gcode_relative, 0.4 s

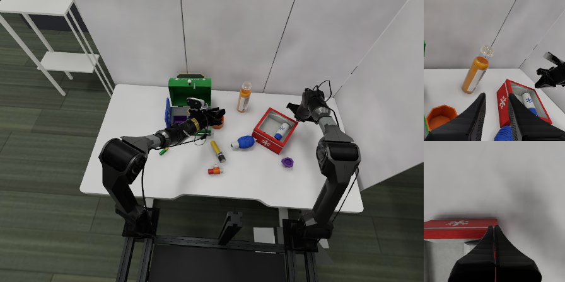R 472 -318 116, 27 -14 -95, -52 -85 -2, 0. L 409 40 210, 71 -66 -24, -50 -72 48, 25. Camera -136 40 961, 48 2 -88, 8 -100 2

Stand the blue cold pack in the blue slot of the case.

T1 G91 G1 X-0.6 Y3.8 Z-0.4 A0.2 B0.1 C0.0 S0.0
T2 G91 G1 X0.0 Y0.0 Z0.0 A0.0 B0.0 C0.0 S26.1
